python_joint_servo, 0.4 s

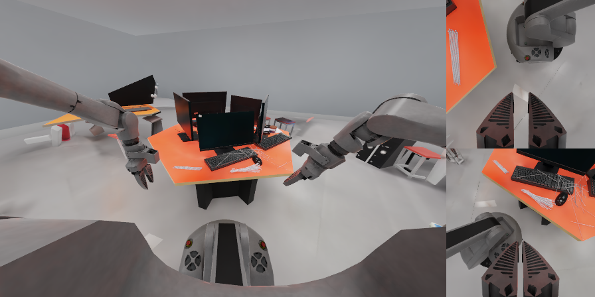R joints -70 -86 -4 -128 62 -74 34, 188 -275 159, 27 31 -91, 74 -67 0, 10. L joints -48 54 164 -95 -33 10 -54, 222 414 97, 0 0 -100, -100 6 0, 39. Base. Camera -241 25 587, 86 0 -50, 1 -100 1
right.servo_j([-1.227, -1.494, -0.065, -2.235, 1.079, -1.293, 0.592])
right.gripper.move(0.010)
left.servo_j([-0.846, 0.951, 2.861, -1.652, -0.571, 0.183, -0.942])
left.gripper.move(0.039)
base.move(0.000, 0.000, 0.000)

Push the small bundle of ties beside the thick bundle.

right.gripper.move(0.011)
left.gripper.move(0.041)
base.move(0.020, -0.003, 0.000)
